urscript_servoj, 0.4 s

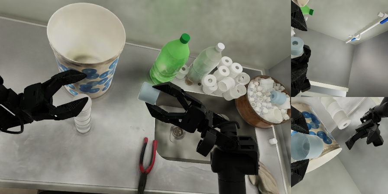R joints 1 -37 -8 -113 -5 -28 57, 433 -144 434, 41 90 -14, 57 -13 81, 55. L joints 3 17 2 -125 50 29 -50, 403 27 485, 31 -88 36, -93 -21 30, 78. Camera 163 -4 984, 42 -20 -89, 6 -97 25
servoj([0.0259, -0.6542, -0.1335, -1.9651, -0.0816, -0.4863, 0.9940]) # right
rq_move(108) # right
servoj([0.0523, 0.2933, 0.0314, -2.1828, 0.8709, 0.5134, -0.8693]) # left
rq_move(45) # left

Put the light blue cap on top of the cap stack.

servoj([-0.1715, -0.3903, 0.0305, -1.7618, -0.1578, -0.7924, 0.8773]) # right
rq_move(147) # right
servoj([0.0030, 0.2537, -0.0765, -2.1795, 0.9602, 0.4611, -0.7430]) # left
